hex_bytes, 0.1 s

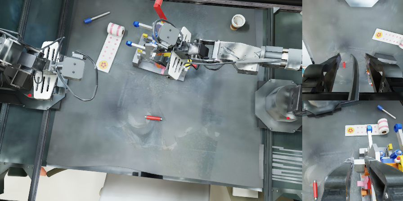R 13 704 279, -74 63 22, 31 3 95, 18. L -245 672 185, 23 97 -2, 8 0 100, 47. Camera 919, 1 98 19, 100 -1 0

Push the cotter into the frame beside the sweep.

82D8097E8803824803C0D80080080080080080030E
